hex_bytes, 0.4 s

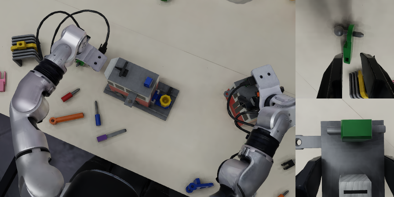R 278 834 227, -17 87 47, 94 0 35, 68. L -213 887 358, -20 97 11, -48 0 -88, 22. Camera 946, 0 97 25, 100 0 0

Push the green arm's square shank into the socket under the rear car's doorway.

800800800800800800AB481C7F18E0800800800B90
